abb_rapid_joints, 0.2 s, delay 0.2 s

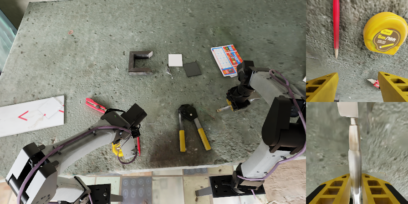R joints -9 106 75 -59 0 67, 331 -361 71, 1 0 -100, -97 -25 -1, 14. L joints -46 89 57 -51 -13 118, 227 134 82, 25 7 -96, -30 95 0, 59. Camera -40 18 847, 48 -1 -88, -7 -100 -2
T_ROB_R: MoveAbsJ [-8.8,105.6,75.3,-59.2,-0.1,66.8], vmax, fine, tool0;
T_ROB_R: g_MoveTo 14.2;
T_ROB_L: MoveAbsJ [-45.8,88.7,57.0,-51.0,-13.4,117.9], vmax, fine, tool0;
T_ROB_L: g_MoveTo 59.4;

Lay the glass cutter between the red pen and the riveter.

T_ROB_R: MoveAbsJ [2.8,99.9,73.4,-64.0,0.2,65.7], vmax, fine, tool0;
T_ROB_R: g_MoveTo 0.0;
T_ROB_L: MoveAbsJ [-32.0,93.4,63.0,-52.6,-13.8,119.1], vmax, fine, tool0;
T_ROB_L: g_MoveTo 60.4;
